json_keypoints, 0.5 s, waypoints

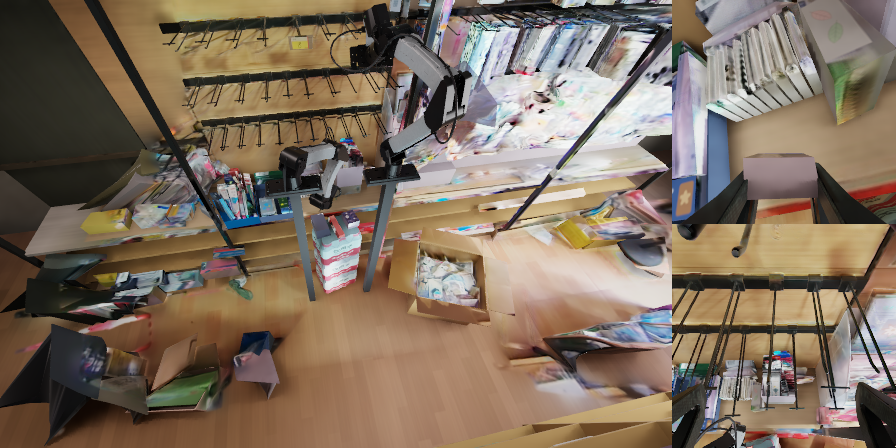R 274 -132 806, 83 -1 -55, 0 -100 2, 98. L 272 65 132, 80 5 -60, -17 -94 -31, 36. Camera -742 163 1234, 59 -11 -80, -18 -98 0
{"right": {"points": [173.9, -131.2, 872.7, 273.8, -72.8, 805.5, 274.1, -191.0, 807.3]}, "left": {"points": [175.7, 59.0, 203.9, 267.0, 39.0, 123.5, 276.5, 91.9, 141.0]}}

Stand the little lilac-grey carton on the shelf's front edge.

{"right": {"points": [173.9, -131.2, 872.9, 273.9, -72.8, 805.8, 274.1, -191.0, 807.5]}, "left": {"points": [205.8, 70.9, 172.6, 280.5, 46.4, 78.2, 280.0, 98.7, 78.8]}}
